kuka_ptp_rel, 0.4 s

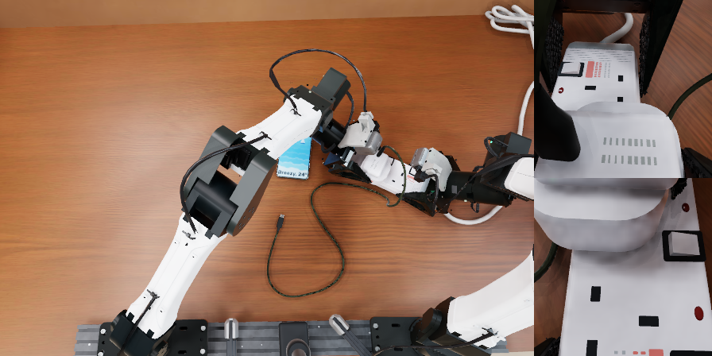R joints -25 110 48 -27 -47 -87, 309 -265 18, 34 65 -68, 88 -47 -1, 69. L joints -38 152 119 -42 64 72, 332 -186 48, -45 -79 -43, -87 48 3, 60. Camera 59 24 770, 33 2 -94, -1 -100 -2

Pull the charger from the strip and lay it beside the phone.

R: PTP_REL {A1 -0.05, A2 -0.20, A3 -0.30, A4 0.42, A5 -0.69, A6 0.42}
R: GRIP(28.0)
L: PTP_REL {A1 -0.05, A2 -0.93, A3 2.56, A4 -4.50, A5 -1.22, A6 0.73}
L: GRIP(19.0)
